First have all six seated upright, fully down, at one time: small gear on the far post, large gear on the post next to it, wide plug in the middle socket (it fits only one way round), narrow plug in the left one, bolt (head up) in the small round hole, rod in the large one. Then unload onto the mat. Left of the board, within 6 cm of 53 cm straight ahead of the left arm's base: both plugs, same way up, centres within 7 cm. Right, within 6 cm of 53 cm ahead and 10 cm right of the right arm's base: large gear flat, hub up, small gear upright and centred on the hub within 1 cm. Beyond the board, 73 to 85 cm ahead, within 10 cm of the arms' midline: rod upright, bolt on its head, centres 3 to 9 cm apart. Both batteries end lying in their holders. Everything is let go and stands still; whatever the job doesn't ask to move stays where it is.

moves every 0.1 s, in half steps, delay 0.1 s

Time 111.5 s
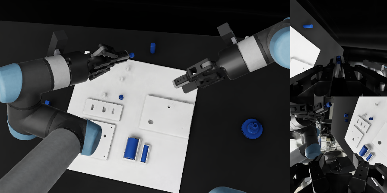C571 R526706324418553476551585514060 L487706350577551539546414523007

R693510389521538393500 L514610625453522606493
R699508385519538391500 L514660629451524612493
R703506384515538389500 L514704631451524618493
R705504382511540387500 L514732631453526618493
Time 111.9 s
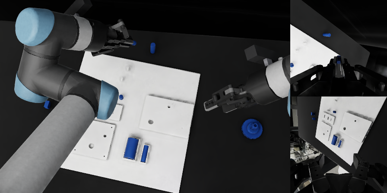C571 R548707310447584492584554511060 L489719366551583522577444532007

R693520389507538394500 L511738616461524606493
R679536395503536402500 L509738602466520594493
R636548422501526426500 L505698572477516567493
R597554443500520448500 L502660548484510547493
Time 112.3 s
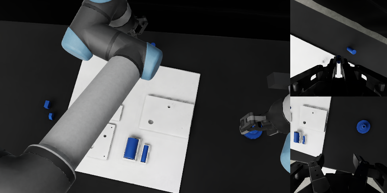C571 R570710297487599499599513498060 L491746380512599505595487529007

R558542465501512470500 L501608526491506526493
R533530480499506484500 L501568514495504514493
R518518489500504492500 L500540506498502506493
R508510496 L500524502
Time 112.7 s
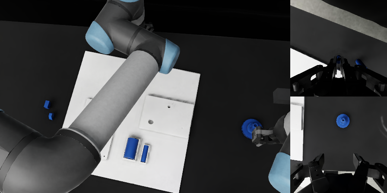C571 R577714293499600500600501494060 L491758383501600501596498527007

R506506498 L500516502
R504504498 L500512500
L498512500
L498508500
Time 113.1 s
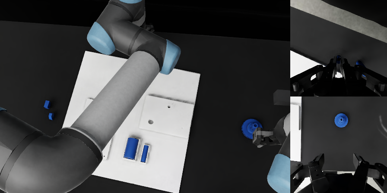C571 R578715293500600500600500493060 L491759383501600501596499527007

L498506500
hold
hold
hold
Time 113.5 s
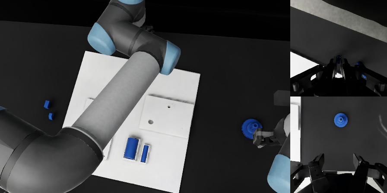C571 R578715293500600499600500493060 L491760383501600501596499527007

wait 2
L500500498504500502493
L500504498510500504493
L502506498516500505493
L504506498520500505493
L504500500516500505493
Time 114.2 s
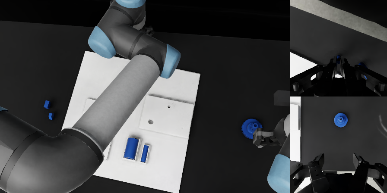C571 R578715293500600499600500493060 L491762383499600505596500527007

L504498500512500503493
L504498498506500502514
L502496498504500502513
L502484498502500500513
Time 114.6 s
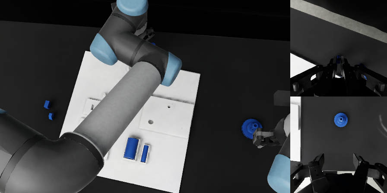C571 R578715293500600499600500493060 L491762383498600510596499527007

L502470498500500500513
L502420498500500500505
L504374496
L496350466496500498520
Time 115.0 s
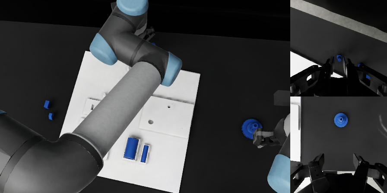C571 R578715293500600499600500493060 L491758382497600509596500527020

L491340436492500496520
L484372407486500495520
L479408387484500493520
L484442405486500495509
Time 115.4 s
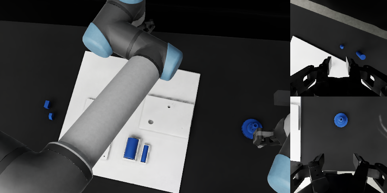C571 R578715293500600499600500493060 L489742375498600505596500527040

L489466430490500494500
L494478456494500496500
L499486476
L501488488
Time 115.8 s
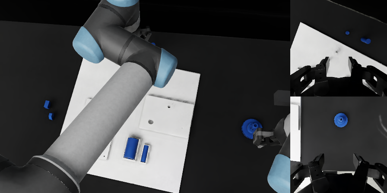C571 R578715293500600499600500493060 L487739367500600500596500527040

L502490494
L502490498
L502490498
L502492500
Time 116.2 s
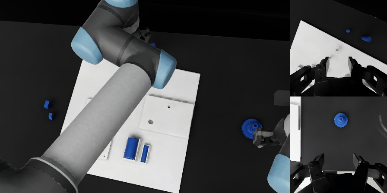C571 R578715293500600499600500493060 L487738366501600500596499527040

L502496500
hold
hold
hold
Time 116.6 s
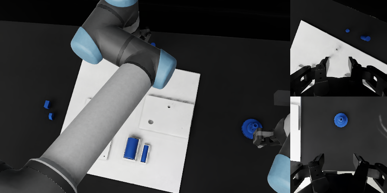C571 R578715293500600499600500493060 L487737366501600500596499527040

hold
hold
hold
hold
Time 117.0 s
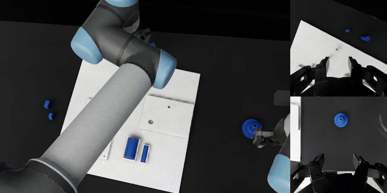C571 R578715293500600499600500493060 L487737366501600500596499527040

hold
hold
hold
hold
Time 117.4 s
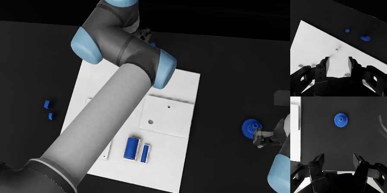C571 R578715293500600499600500493060 L487737366501600500596499527040

hold
hold
hold
hold
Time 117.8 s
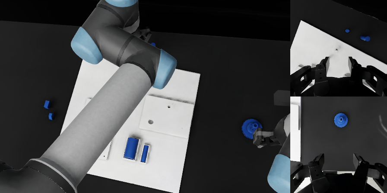C571 R578715293500600499600500493060 L487737366501600501596499527040

done
